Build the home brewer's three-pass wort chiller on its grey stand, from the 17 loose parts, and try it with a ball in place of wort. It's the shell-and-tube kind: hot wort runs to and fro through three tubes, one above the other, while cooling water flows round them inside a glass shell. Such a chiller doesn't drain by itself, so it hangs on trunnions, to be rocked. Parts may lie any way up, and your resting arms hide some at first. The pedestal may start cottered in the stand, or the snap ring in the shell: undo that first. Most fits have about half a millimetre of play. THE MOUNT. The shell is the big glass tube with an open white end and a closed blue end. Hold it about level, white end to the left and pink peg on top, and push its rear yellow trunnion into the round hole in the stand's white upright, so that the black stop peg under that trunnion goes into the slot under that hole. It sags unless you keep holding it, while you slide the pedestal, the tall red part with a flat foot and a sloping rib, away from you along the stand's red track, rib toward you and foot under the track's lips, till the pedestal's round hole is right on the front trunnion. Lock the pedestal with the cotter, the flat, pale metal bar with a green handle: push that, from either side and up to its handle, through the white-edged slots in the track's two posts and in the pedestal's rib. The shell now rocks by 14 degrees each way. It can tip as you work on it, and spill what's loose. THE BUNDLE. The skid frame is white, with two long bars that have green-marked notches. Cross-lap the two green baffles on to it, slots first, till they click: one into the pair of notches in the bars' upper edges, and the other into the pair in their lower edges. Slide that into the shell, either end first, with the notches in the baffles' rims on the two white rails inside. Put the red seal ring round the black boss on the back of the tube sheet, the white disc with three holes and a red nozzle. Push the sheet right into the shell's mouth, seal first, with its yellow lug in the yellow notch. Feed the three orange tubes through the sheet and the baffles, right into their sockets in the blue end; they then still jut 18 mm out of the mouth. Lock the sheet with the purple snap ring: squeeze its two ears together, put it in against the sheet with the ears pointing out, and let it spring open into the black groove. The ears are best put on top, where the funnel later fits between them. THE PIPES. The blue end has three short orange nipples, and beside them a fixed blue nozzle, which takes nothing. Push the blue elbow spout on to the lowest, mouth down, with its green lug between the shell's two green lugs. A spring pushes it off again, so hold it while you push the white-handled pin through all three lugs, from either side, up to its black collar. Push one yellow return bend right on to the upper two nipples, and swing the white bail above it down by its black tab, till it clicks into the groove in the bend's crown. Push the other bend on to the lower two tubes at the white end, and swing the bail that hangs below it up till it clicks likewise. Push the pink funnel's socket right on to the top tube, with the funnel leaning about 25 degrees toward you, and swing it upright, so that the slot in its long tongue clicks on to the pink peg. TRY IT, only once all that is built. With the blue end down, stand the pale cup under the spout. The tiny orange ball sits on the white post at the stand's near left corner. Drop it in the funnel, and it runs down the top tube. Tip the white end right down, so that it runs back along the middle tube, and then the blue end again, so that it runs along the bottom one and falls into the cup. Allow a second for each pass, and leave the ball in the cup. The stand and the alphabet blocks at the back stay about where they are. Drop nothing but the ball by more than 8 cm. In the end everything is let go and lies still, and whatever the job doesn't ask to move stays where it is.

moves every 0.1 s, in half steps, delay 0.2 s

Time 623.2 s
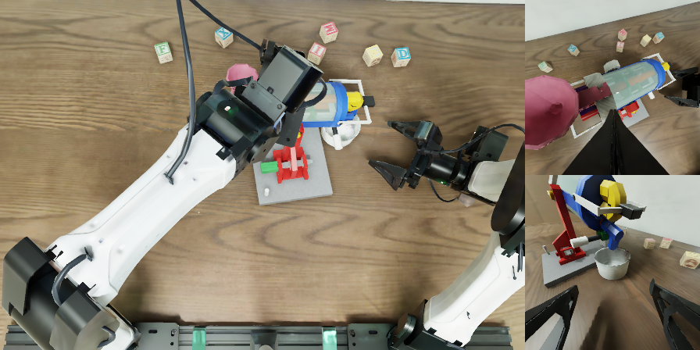C572 R566700333416520551552498586093 L514663330520583552595496470000

L502506501
hold
hold
hold
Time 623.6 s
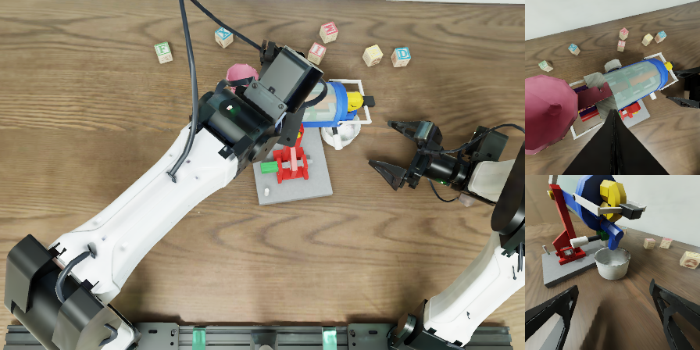C572 R566700333416520551552498586093 L514664330519583552596497471000

L501506503
L498514508
L493520506
L488524501
L481528498
L479520499
